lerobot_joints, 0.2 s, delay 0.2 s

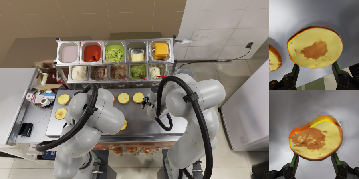R joints 27 9 -9 -159 -17 164 -42, 344 -200 10, -2 -12 -99, 98 -20 0, 69. L joints -88 32 74 -166 -51 149 77, 256 372 12, -22 18 -96, -62 -79 -1, 70. Camera -184 -38 1189, 54 1 -84, -1 -100 -2
{"right_j1.pos": 26.9, "right_j2.pos": 8.8, "right_j3.pos": -8.9, "right_j4.pos": -159.3, "right_j5.pos": -16.5, "right_j6.pos": 163.9, "right_j7.pos": -42.5, "right_grip.pos": 81, "left_j1.pos": -88.4, "left_j2.pos": 32.3, "left_j3.pos": 73.5, "left_j4.pos": -166.1, "left_j5.pos": -51.3, "left_j6.pos": 149.2, "left_j7.pos": 77.0, "left_grip.pos": 81}

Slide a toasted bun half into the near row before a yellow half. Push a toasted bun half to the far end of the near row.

{"right_j1.pos": 30.5, "right_j2.pos": 12.1, "right_j3.pos": -2.1, "right_j4.pos": -153.5, "right_j5.pos": -12.2, "right_j6.pos": 161.9, "right_j7.pos": -40.6, "right_grip.pos": 81, "left_j1.pos": -83.4, "left_j2.pos": 31.3, "left_j3.pos": 70.3, "left_j4.pos": -159.8, "left_j5.pos": -55.0, "left_j6.pos": 147.5, "left_j7.pos": 71.2, "left_grip.pos": 81}
